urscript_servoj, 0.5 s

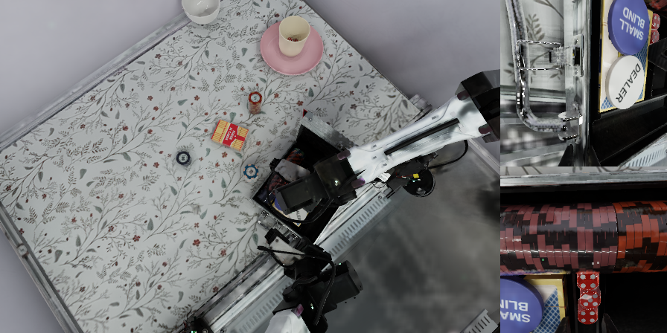R joints 74 101 65 -51 4 60, 104 -102 39, 10 3 -100, 22 -98 -1, 23. L joints -99 108 62 -19 -25 -111, 1 -18 35, 36 -46 -81, 17 -82 54, 11. Camera 115 71 759, 17 -15 -97, -64 -76 0
servoj([1.2845, 1.7654, 1.1267, -0.8837, 0.0700, 1.0485]) # right
rq_move(194) # right
servoj([-1.7317, 1.8779, 1.0877, -0.3381, -0.4325, -1.9305]) # left
rq_move(225) # left

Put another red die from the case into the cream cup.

servoj([1.2810, 1.7905, 1.1209, -0.8640, 0.0674, 1.0540]) # right
rq_move(196) # right
servoj([-1.7300, 1.8906, 1.0823, -0.3141, -0.4363, -1.9282]) # left
rq_move(255) # left
